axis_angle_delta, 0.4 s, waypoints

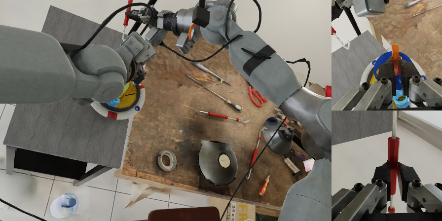R 693 75 214, 37 62 -69, -15 77 62, 12. L 510 35 253, 57 -41 -71, -59 -81 0, 6. Camera 82 235 926, 40 -37 -84, 11 -89 44

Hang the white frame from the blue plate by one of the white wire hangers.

right position: 0.0 2.1 0.0; rotation: 0.58 0.70 -0.42 17.7; gripper: 0.0
left position: 0.0 0.0 0.0; rotation: -0.17 0.56 0.81 0.1; gripper: 0.0
